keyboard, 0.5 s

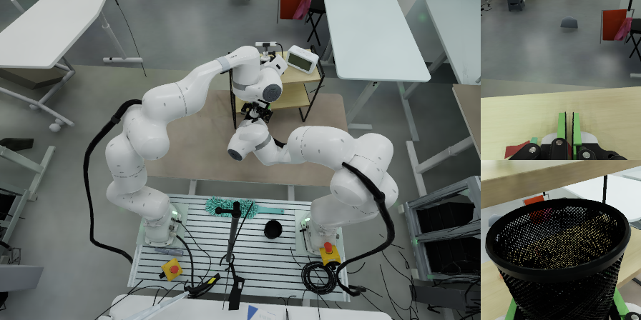R 103 909 719, 39 20 90, 92 0 -40, 80. L 94 782 865, -5 40 92, 100 0 6, 5. Camera 1139, 0 91 42, 100 0 0

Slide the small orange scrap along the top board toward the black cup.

R> x41 L> d3 s60 k3 z14
